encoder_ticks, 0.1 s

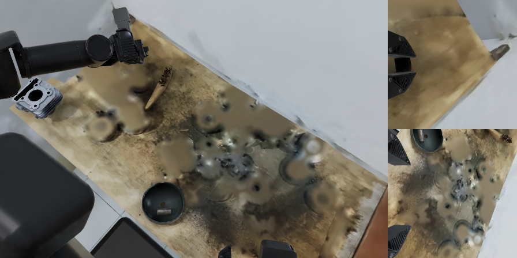R joints -116 -124 89 -157 -112 72 -10, 254 -281 300, 49 28 -82, 50 -87 0, 89. L joints -57 50 -70 -73 122 2 61, 604 441 83, 43 37 -83, 76 -65 10, 23. Camera 154 -207 952, 34 28 -90, 63 -77 0
729,632,3056,266,774,2862,1929,89,1397,2615,1252,1222,3440,2069,2737,23

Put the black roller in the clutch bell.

729,632,3056,266,774,2862,1929,90,1377,2702,1259,1065,3465,2148,2790,0
